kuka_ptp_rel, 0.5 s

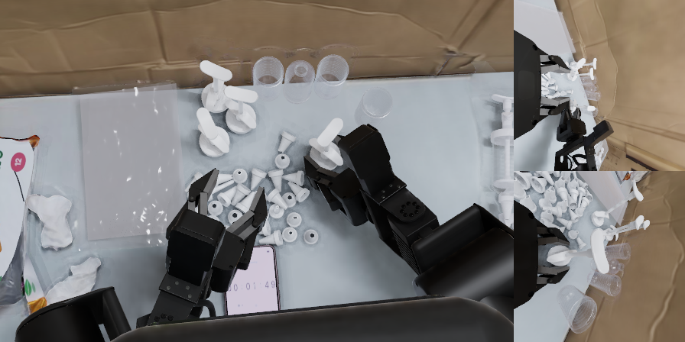R joints 20 -20 23 -107 -7 31 4, 345 -102 24, 64 37 -67, 50 -86 0, 45. L joints 6 46 -61 -127 32 14 43, 284 30 152, 79 -39 -47, -44 -90 0, 52. Camera 162 13 920, 18 -1 -98, -8 -100 0

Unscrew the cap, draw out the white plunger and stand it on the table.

R: PTP_REL {A1 -0.09, A2 -0.41, A3 0.27, A4 -0.15, A5 -0.60, A6 0.03, A7 -0.44}
R: GRIP(0.0)
L: GRIP(52.8)
